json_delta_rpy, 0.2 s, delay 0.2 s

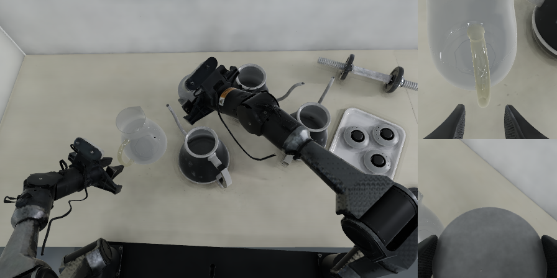R 391 61 280, 58 58 -57, 76 -64 13, 88. L 240 292 129, 53 -34 -78, -54 -84 0, 35. Camera 4 -2 869, 40 4 -92, 3 -100 -3

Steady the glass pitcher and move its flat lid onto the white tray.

{"right": {"position": {"x": 4.6, "y": -25.3, "z": -0.9}, "rotation": {"roll": 0.0, "pitch": -1.1, "yaw": -2.6}, "grip": 0.75}, "left": {"position": {"x": -2.6, "y": 3.1, "z": 4.1}, "rotation": {"roll": 0.4, "pitch": -0.3, "yaw": 2.5}, "grip": 0.36}}
